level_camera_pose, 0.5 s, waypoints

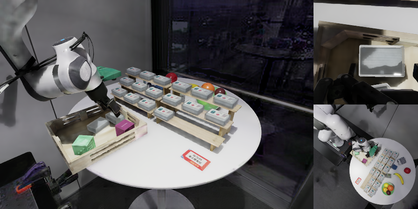R -201 405 660, 25 92 30, 76 0 -65, 83. Camera 453, -1 49 87, 100 1 0
R450601415525592530576500435083

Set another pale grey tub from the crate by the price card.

R450605416525592529576500435084
